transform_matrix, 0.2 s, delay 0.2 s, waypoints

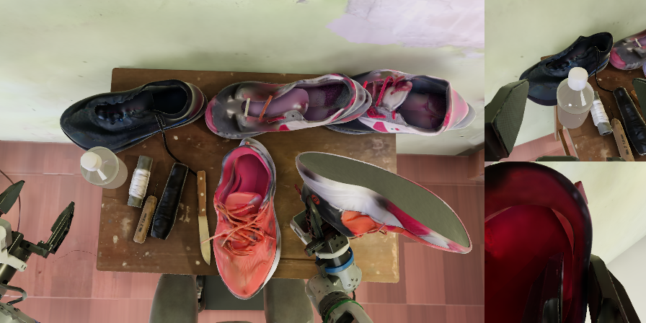R 234 -142 150, 75 35 56, -51 84 16, 15. L 234 272 214, 87 -39 -29, -39 -92 7, 82. Camera 163 -8 880, 18 -2 -98, -1 -100 2
right matrix: 0.411 -0.513 0.753 0.234 0.407 0.843 0.352 -0.142 -0.816 0.162 0.556 0.150; gripper: 0.015
left matrix: 0.291 -0.389 0.874 0.234 -0.051 -0.918 -0.392 0.272 0.955 0.070 -0.287 0.214; gripper: 0.082

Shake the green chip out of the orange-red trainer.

right matrix: 0.427 -0.503 0.752 0.234 0.396 0.851 0.344 -0.144 -0.813 0.151 0.562 0.150; gripper: 0.000
left matrix: 0.291 -0.389 0.874 0.234 -0.051 -0.919 -0.392 0.272 0.955 0.069 -0.287 0.214
